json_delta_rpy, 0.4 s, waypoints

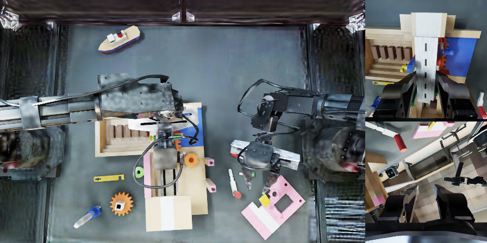R -90 -188 152, -93 9 -35, -24 -87 42, 27. L 63 52 137, -10 11 -99, 8 -99 -11, 28. Camera 0 1 699, 12 0 -99, 1 -100 0

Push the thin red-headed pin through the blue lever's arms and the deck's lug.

{"right": {"position": {"x": -1.9, "y": -34.1, "z": -30.4}, "rotation": {"roll": 4.2, "pitch": -13.8, "yaw": 22.1}, "grip": 0.45}, "left": {"position": {"x": 0.0, "y": -0.1, "z": 0.1}, "grip": 0.00}}
